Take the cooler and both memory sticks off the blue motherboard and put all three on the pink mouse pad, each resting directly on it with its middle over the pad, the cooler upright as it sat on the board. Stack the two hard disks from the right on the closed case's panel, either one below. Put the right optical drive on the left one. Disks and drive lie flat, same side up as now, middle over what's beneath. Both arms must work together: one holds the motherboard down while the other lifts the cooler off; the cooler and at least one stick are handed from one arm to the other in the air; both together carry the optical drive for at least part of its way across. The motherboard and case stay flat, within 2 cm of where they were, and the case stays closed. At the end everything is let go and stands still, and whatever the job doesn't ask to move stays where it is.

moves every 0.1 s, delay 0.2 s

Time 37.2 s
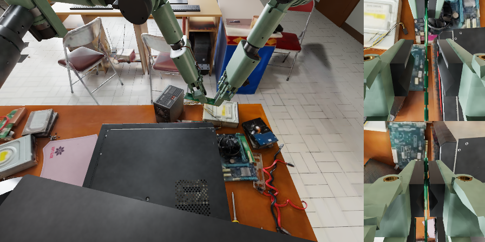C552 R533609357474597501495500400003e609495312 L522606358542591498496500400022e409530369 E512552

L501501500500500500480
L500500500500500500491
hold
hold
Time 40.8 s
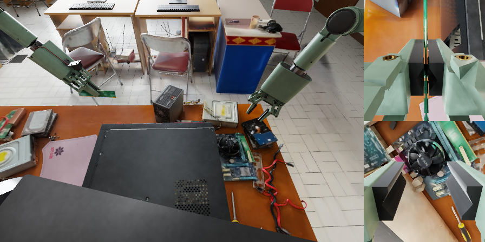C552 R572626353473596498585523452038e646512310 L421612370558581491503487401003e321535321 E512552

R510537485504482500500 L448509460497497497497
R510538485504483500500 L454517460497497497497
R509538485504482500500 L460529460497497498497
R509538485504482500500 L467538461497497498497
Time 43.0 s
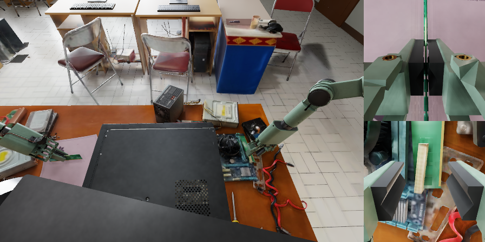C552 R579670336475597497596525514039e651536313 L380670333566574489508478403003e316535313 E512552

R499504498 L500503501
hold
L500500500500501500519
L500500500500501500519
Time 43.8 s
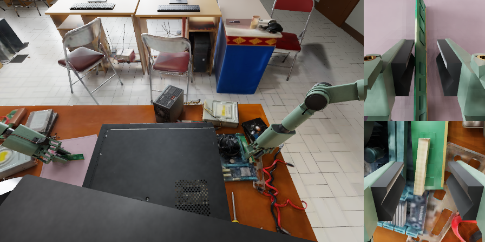C552 R578672335475597496596525514039e651537314 L380671334566575489508479403021e316537315 E512552

hold
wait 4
R501501501501500499500 L500498506
R501502502502500500500 L499497512
R501502501502500500496 L498483511
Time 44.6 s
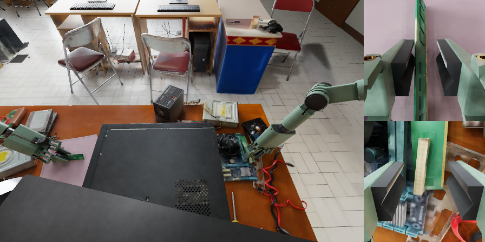C552 R579672335476597497596525514039e651537314 L380671335566575489508479403021e316537313 E512552

R501502501 L498470508e486497462
R501502501 L495456504e484494448
R499503500 L495445503
R499503500 L495442501
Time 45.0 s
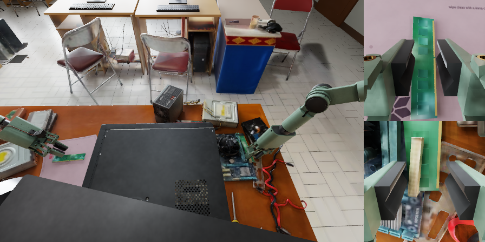C552 R579673335476597499596524514036e650537314 L379662339566575489508478403021e313536306 E512552

R500502500 L494443499
R499502500 L494442500
R499503500 L494443500
L497468500
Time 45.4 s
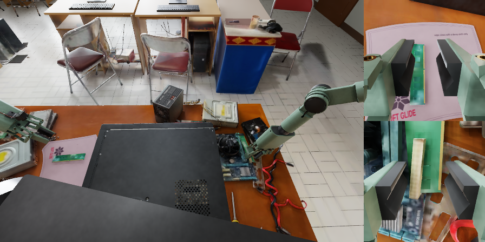C552 R579673335476597499596524514035e650537314 L378633340566574489507479403021e309531286 E512552

L499493500
hold
hold
hold
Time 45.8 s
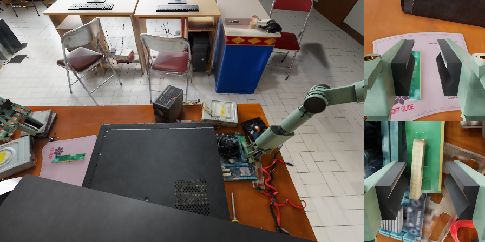C552 R578673336475597499596525514035e650538314 L377625340566574489507479402021e309530281 E512552

hold
B501500506
B501500507
R501501499 B501500508
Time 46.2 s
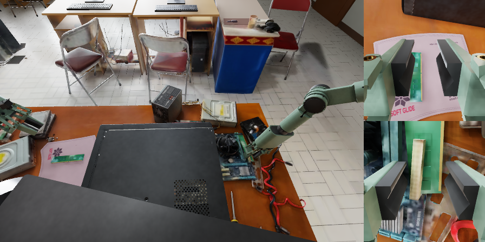C552 R578673336475597500596525514035e649538315 L377625340566574489507479402021e309530280 E512552

R501501499 B501500507
R502501499 B501500505
R502501499
R500500500500500500500 B500500500
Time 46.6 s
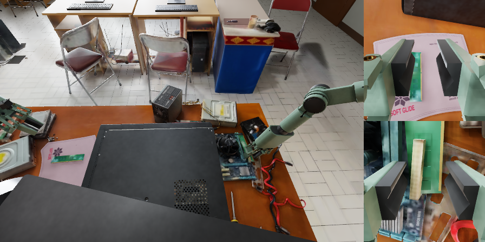C552 R578673336475597499596525514035e649538315 L376625339566574489507479402021e309530280 E512552

R500500500500500500500
R503498499
R502496500
hold
hold
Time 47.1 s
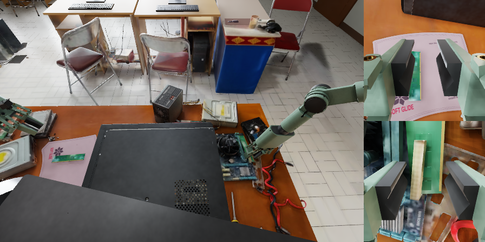C552 R578673336475597499596525514035e650537314 L377625340566574489507479402021e309530280 E512552

hold
R499497500500500500470
R500494500500500500470
R500493501500500500482
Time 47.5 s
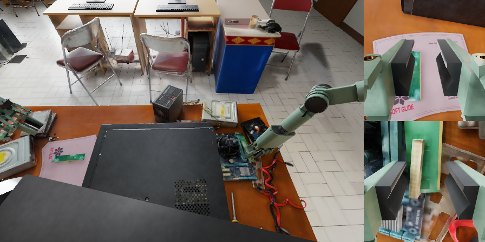C552 R578673336475597499596525514024e650537314 L377625340566574489507479402021e309530280 E512552

R499494501
R494494507500499503506
R489494513501498506506
R487495514500498508505
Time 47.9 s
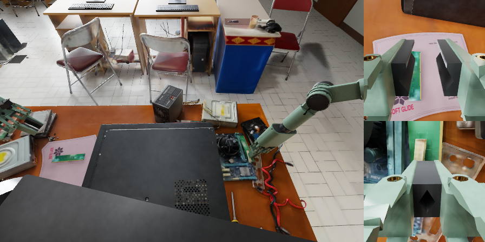C552 R578670336474597498595526516000e651537313 L377625340566574489507479402021e309530280 E512552

R486495515500498508505
R489498512500500506505
R492502507500500504505
R494505503500500502505
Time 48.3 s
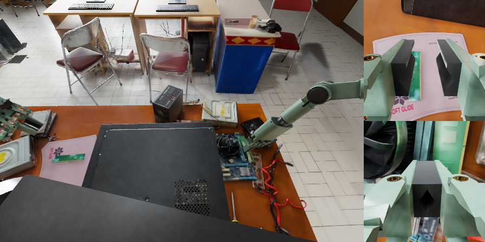C552 R572668343464593499591536519000e654542312 L377625340566574489507479402021e309530280 E512552

R496508500500500500505
R498506500500500500505
R499503500500500500505
R501502500500500500505
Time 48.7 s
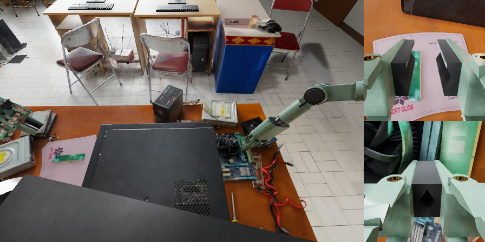C552 R571670343462593498591537519000e654545312 L377625340566574489507479402021e309530280 E512552

R503501501500500500505
R504502501500500500505
R504502501500500500505
R503499500500500500505
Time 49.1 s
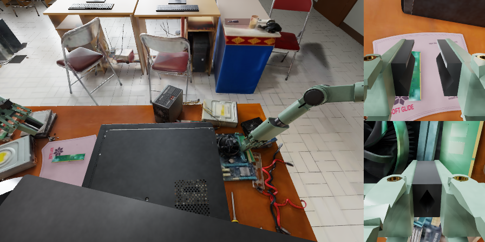C552 R572671344462593499591537519000e655545312 L377625340566574489507479402021e309530280 E512552

R503497500500500500505
R505493499500500499505
R507489498500500497505
R512493492500500490505
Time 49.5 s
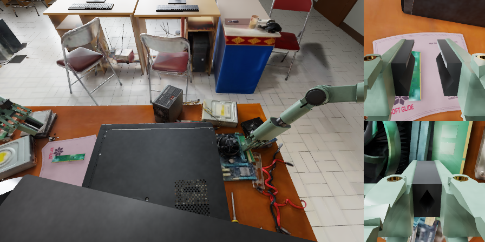C552 R573670344463593499591537519000e654543312 L377625340566574489507479402021e309530280 E512552

R516499486501500484505
R512501486501499484508
R509501487501499486508
R505501489501499490520
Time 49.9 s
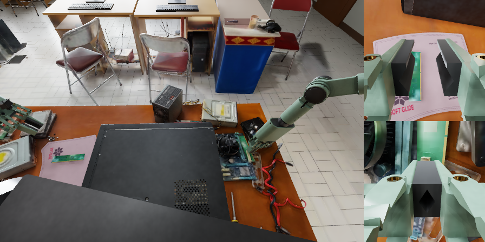C552 R579668339481598499597519517001e647534315 L377625340566574489507479402021e309530280 E512552

R502501491501499493517
R501502491500500494526
R500502492500499494518
R500501496500499497512
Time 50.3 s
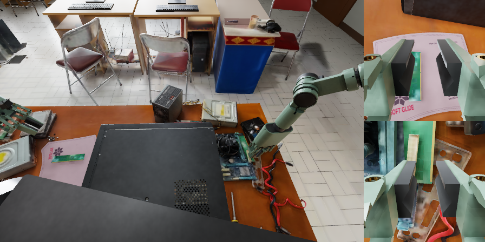C552 R580669334494600499598506517024e636528319 L377625340566574489507479402021e309530280 E512552

hold
hold
hold
hold
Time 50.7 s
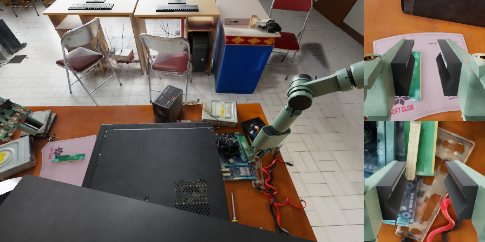C552 R580669333496600499598504518034e632527320 L377625340566574489507479402021e309530280 E512552

R502500495500500499471
R505501490500500498471
R506501489501499499481
R507501489
R506502492500500499506
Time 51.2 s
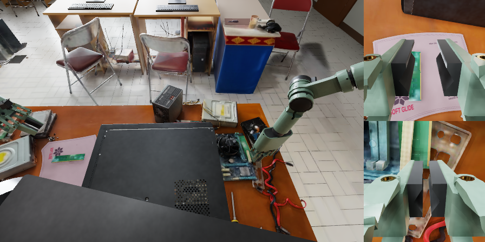C552 R582670330498600500598502518000e632526320 L377625340566574489507479402021e309530280 E512552

R504504494500500498506
R502507497500499499506
R501509499500499500506
R500507501500500500505
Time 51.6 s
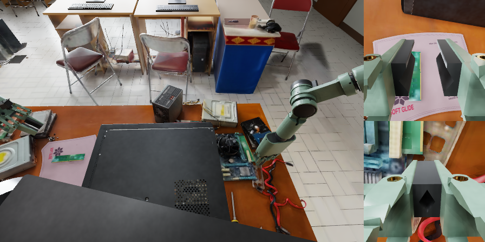C552 R584671327500600500598500519000e631526320 L377625340566574489507479402021e309530280 E512552

R500505503500500500505
R501502504500500500506
R502500504500500500506
R503500504500501500505
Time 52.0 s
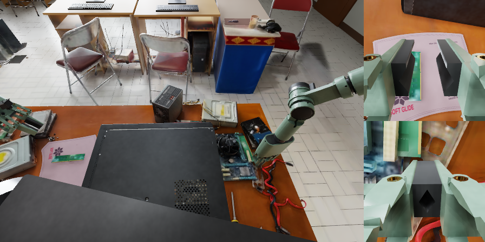C552 R584674328500600500598500519000e631528321 L377625340566574489507479402021e309530280 E512552

R503501504500501500505
R503500503500500500505
R503500503500500500505
R501500501500500501505
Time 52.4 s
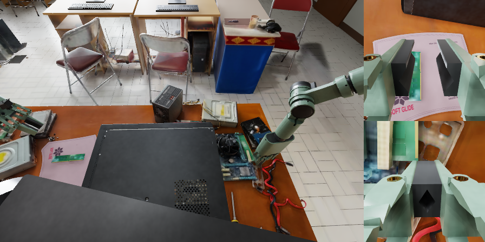C552 R586674329500600500598500519000e632528321 L377625340566574489507479402021e309530280 E512552

R500499498500500501505
R500495498500500500505
R499491499500500500505
R495493505500500500508
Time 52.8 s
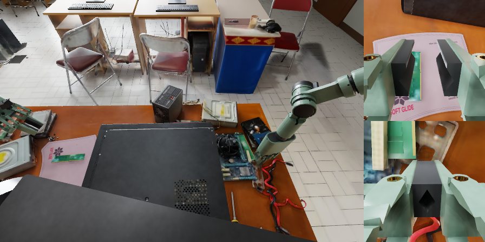C552 R586673329500600500598500519000e633528320 L377625340566574489507479402021e309530280 E512552

R492495510500500501508
R488498513499500502514
R485502516499501502512
R490503510500501501528
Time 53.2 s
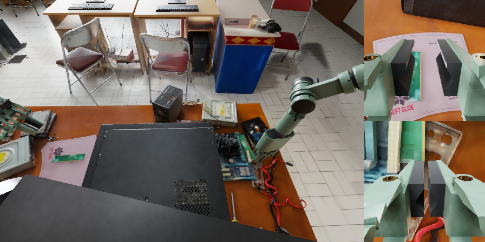C552 R583670333498600500598502519007e632527320 L377625340566574489507479402021e309530280 E512552

R497502502500500500523
R500501501500500500515
hold
hold
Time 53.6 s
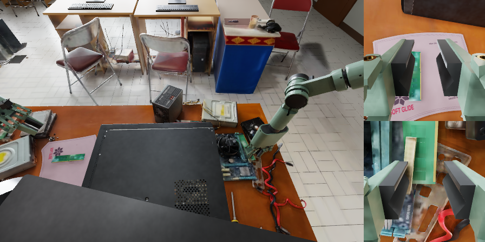C552 R581671336497600500598503518034e631529321 L377625340566574489507479402021e309530280 E512552

hold
R499502498
R499503497
R499502497
R499502497
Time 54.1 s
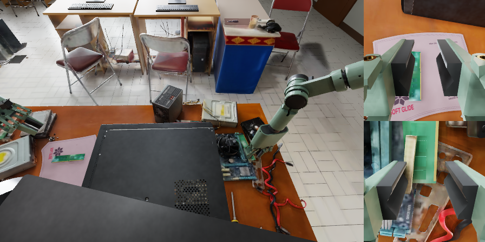C552 R580672336497600500598503518034e631529321 L377625340566574489507479402021e309530280 E512552

R499502498
R498502499
hold
hold
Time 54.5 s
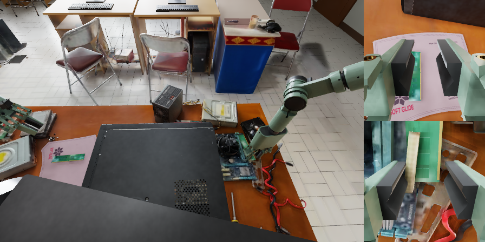C552 R580672335497600499598503518034e631530321 L377625340566574489507479402021e309530280 E512552

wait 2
R500501500
R500502501
R500502501
R500502501
hold
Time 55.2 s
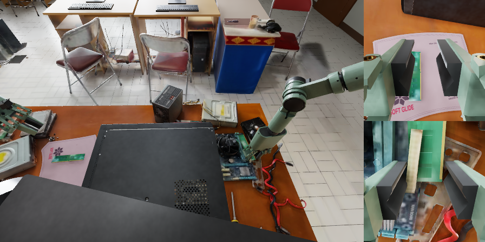C552 R579673334497600499598503518034e630530322 L377625340566574489507479402021e309530280 E512552

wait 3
R500501500
R500502500
hold
hold
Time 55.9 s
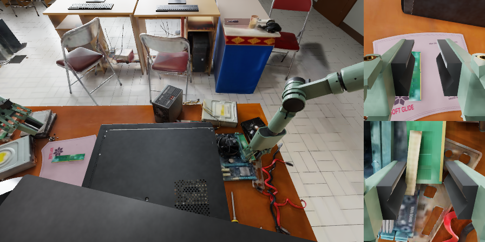C552 R579674334497600499598503518034e630531322 L377625340566574489507479402021e309530280 E512552

hold
hold
R500501500
R501501500
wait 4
R500501500500501500495
R500501500500501500495
R500500500500500500493
R500500500500500500493
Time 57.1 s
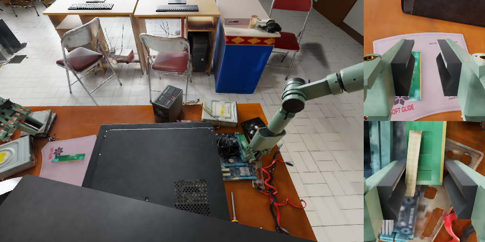C552 R579674334497600499598503518030e630531322 L377625340566574489507479402021e309530280 E512552

R500500500500500500495
R500500500500500500495
R500500500500500500507
hold
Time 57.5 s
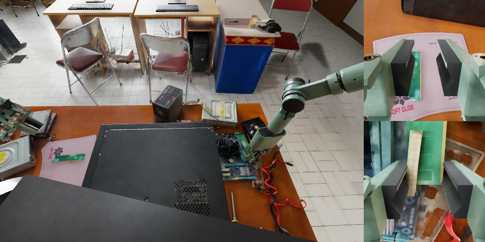C552 R579674334497600499598503518030e630531322 L377625340566574489507479402021e309530280 E512552

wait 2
R500497499
R501493499
R501492499
R500492499
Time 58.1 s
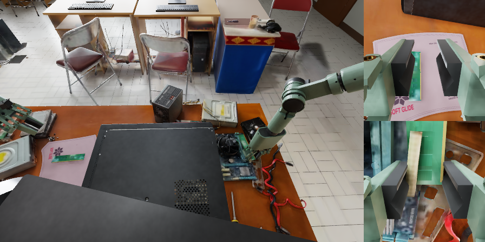C552 R579673335497600500598503518030e630530322 L377625340566574489507479402021e309530280 E512552

R500495499
hold
hold
hold
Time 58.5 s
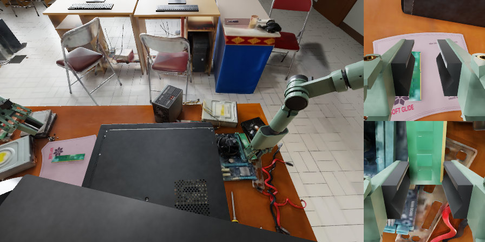C552 R580671334497600500598503518030e631528321 L377625340566574489507479402021e309529281 E512552

R500488500 L516488520501501502515
R500477500 L532476540502501504515
R500473501 L538474546503502504525
R500473501 L538475546502503503517
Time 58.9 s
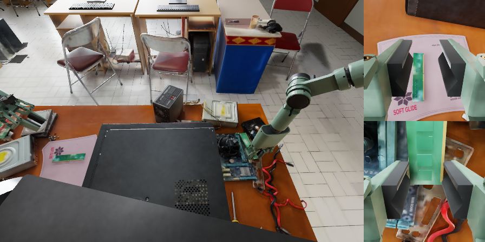C552 R580667334497600499598503518030e632525320 L383620348563577489508480402033e310530288 E512552

R497471502500497500500 L544483543502503504514
R495468504501495501500 L549491540503503504506
R491464506501491502500 L552496538503503504500
R489461508502486501500 L555499536502503505500
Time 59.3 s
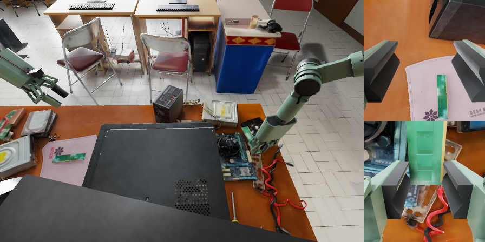C552 R579654335497600500598503522030e634516317 L402613366558581489506483402050e316532309 E512552

R488460509502486501500 L559499530503503505500
R488460509502486502500 L561499525503503504500
R487462508502485502500 L563498521503503504500
R486463509502485501500 L563497518503503505500
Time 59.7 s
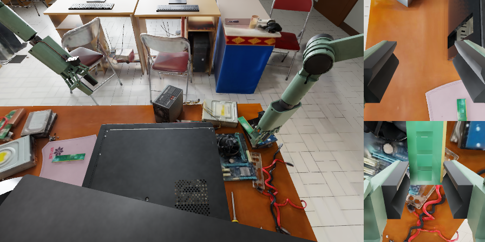C552 R575639337495600501591504541030e636509313 L422612378553585491505486401051e327533329 E512552

R484472511502484501500 L564494511503503504500
R481481512502482502500 L565491505503503504500
R480487513502481502500 L564490500503503505500
R479489513502480502500 L565489495502503505500
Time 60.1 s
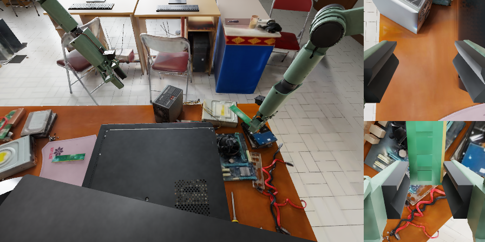C552 R568625342492600503578504563030e636505311 L450611385547588493503490401051e346530349 E512552

R478490513502480502500 L564488489502503504500e558490527
R479490513502481502500 L563489484503503504500e559489522
R479490513502481502500 L561490479503503505500
R479490513502480502500 L560489476503503505500
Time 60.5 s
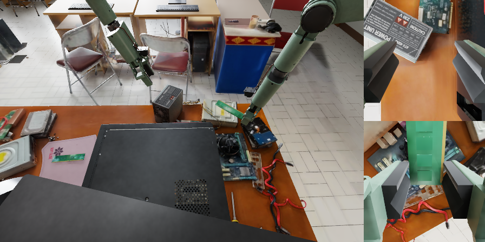C552 R558620349488599503551503586030e632508314 L480606381540592495500494400051e373523362 E512552

R478490513502480502500 L555489470503503504500
R478490513501481502500 L551490466502503504500
R479490513501481502500 L549490465502503504500
R479490512502481502500 L548490464503502504500
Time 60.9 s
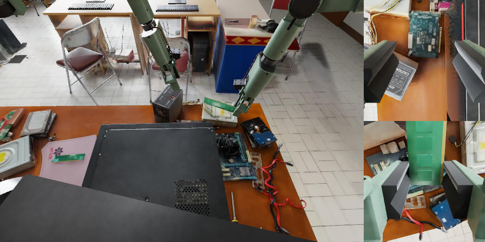C552 R550616354485599502525502597030e628510316 L501602370534594496498497400051e396516365 E512552

R488494506501490501500 L527494478502501503500
R497499501 L507498494
hold
hold
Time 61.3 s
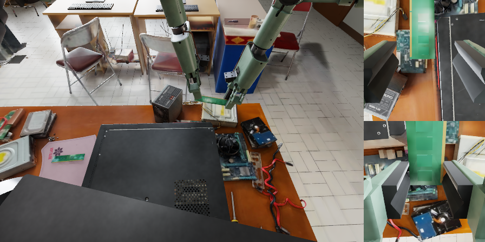C552 R543612358482598501505500600030e623513318 L516598359529596498496500400051e415510363 E512552

hold
L503510501500500500496
L506520501
L506520501500500500493
L506517500500500500495
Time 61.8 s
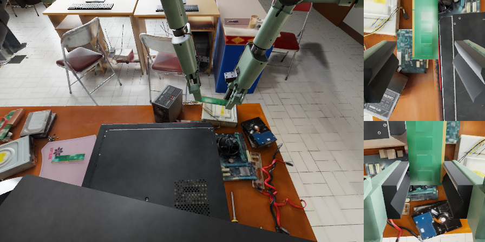C552 R543612358482598501505500600030e623513318 L517602359529596499496500400048e416511363 E512552

L505516499500500500494
L505515500
L503508500
hold
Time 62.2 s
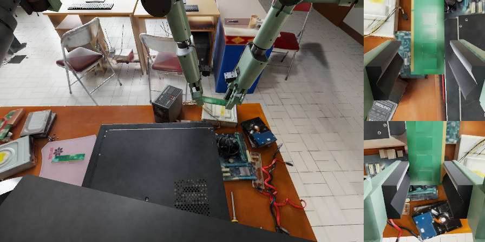C552 R543612358482598501505500600030e623513319 L520609360529596499496500400041e418514364 E512552

hold
hold
L500500499
hold
L500500499500500500495
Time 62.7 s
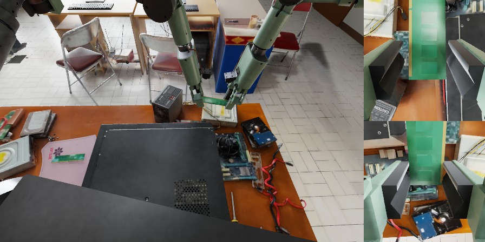C552 R543612358482598501505500600030e623513319 L520610360529596499496500400041e419515364 E512552

L500500499500500500495
L500500500500500500490
L500500500500500500490
L500500500500500500490
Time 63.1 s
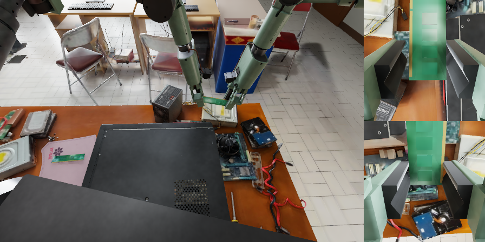C552 R543612358482598501505500600030e623513319 L520610360529596499496500400034e419515364 E512552

L500500500500500500490
L500500500500500500495
L500500500500500500495
L500500500500500500495
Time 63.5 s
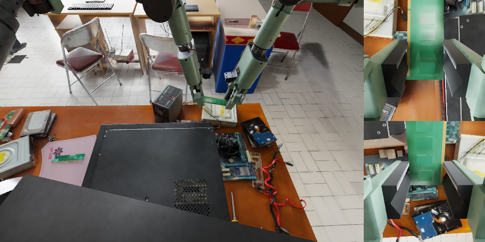C552 R544612358482598501505500600030e623513319 L520610359529596499496500400030e419515364 E512552

L500500500500500500505
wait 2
R499500500500499500517
R499500500500500500517
R500500499500500500513
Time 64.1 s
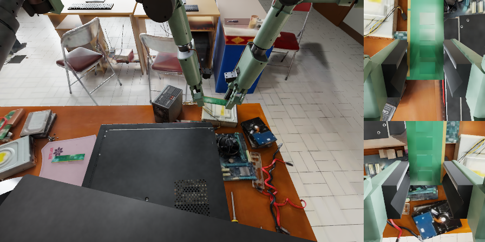C552 R544612358482598500504500600033e623513319 L520610359529596499496500400030e419515364 E512552

hold
hold
hold
hold
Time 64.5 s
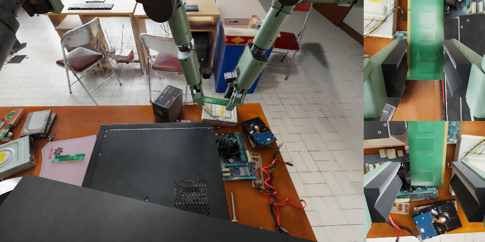C552 R544612358482598500504500600045e623513318 L520610359529596499496500400030e418515364 E512552

R504496500 L497500500
R507492500 L493499500
R511490500499507500500 L481500508
R515490500499514499500 L471501515
R515497499498525498500 L459504527500499498500
R514504499497534497500 L449506537500499497500
